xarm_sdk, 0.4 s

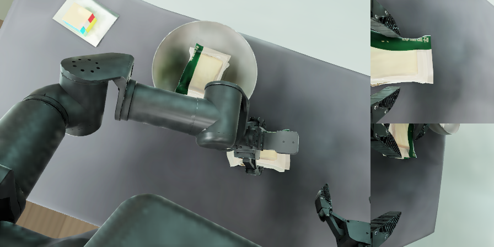R 259 -345 183, 79 12 -60, 16 -99 1, 105. L 296 -150 52, 12 -45 -88, -97 -24 -1, 99. Camera 155 31 947, 15 5 -99, 34 -94 0
right.set_servo_cartesian([259.0, -345.2, 182.6, 178.6, -52.8, 10.3])
right.set_gripper_position(850)
left.set_servo_cartesian([295.6, -149.5, 52.2, -179.6, -27.8, -76.3])
left.set_gripper_position(798)

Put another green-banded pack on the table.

right.set_servo_cartesian([258.9, -345.0, 182.5, 178.7, -52.9, 10.3])
left.set_servo_cartesian([294.9, -145.9, 67.1, -179.8, -27.9, -75.8])
left.set_gripper_position(806)
